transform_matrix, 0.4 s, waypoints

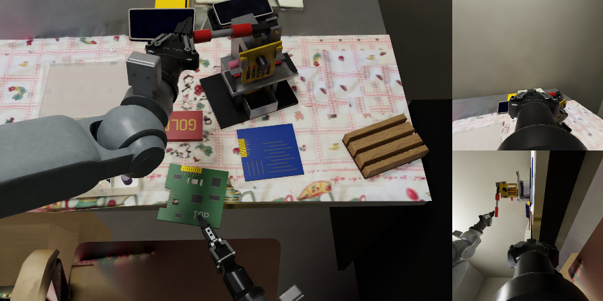R 420 43 4, 89 45 1, 0 1 -100, 4. L 706 38 274, 94 -30 -18, -30 -95 0, 3. Camera 111 13 876, 47 -3 -88, -7 -100 0
right matrix: 0.452 0.003 0.892 0.420 -0.892 0.012 0.452 0.043 -0.009 -1.000 0.008 0.004; gripper: 0.004
left matrix: 0.171 -0.300 0.939 0.706 -0.049 -0.954 -0.296 0.038 0.984 0.005 -0.178 0.274; gripper: 0.003

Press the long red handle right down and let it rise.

right matrix: 0.450 0.000 0.893 0.420 -0.893 0.013 0.450 0.043 -0.011 -1.000 0.005 0.013; gripper: 0.000
left matrix: 0.174 -0.310 0.935 0.706 -0.055 -0.951 -0.305 0.038 0.983 0.001 -0.182 0.274
